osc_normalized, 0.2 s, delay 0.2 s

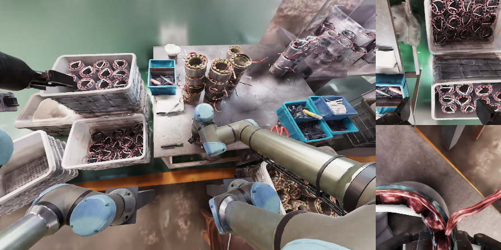R 316 -97 779, 0 -1 -100, -71 70 0, 23. L 381 374 1167, 48 2 -87, -3 100 0, 88. Camera 73 7 1496, 42 -8 -90, -7 -100 5

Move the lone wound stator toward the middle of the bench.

[-0.001, 0.000, -0.008, 0.000, 0.000, 0.000, 1.00, 0.000, 0.000, 0.000, 0.000, 0.000, 0.000, -1.00]
